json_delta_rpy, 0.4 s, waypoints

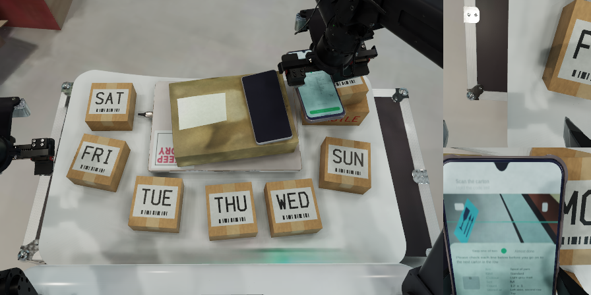R 399 -179 153, 16 4 -99, 18 -98 -1, 74. L 236 354 119, 18 2 -98, 9 -100 0, 88. Camera 3 -1 704, 42 0 -91, 0 -100 0

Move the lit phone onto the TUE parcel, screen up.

{"right": {"position": {"x": -97.0, "y": 135.0, "z": 16.3}, "rotation": {"roll": -0.1, "pitch": -0.6, "yaw": -8.4}, "grip": 0.68}, "left": {"position": {"x": -0.1, "y": 0.1, "z": -0.2}}}
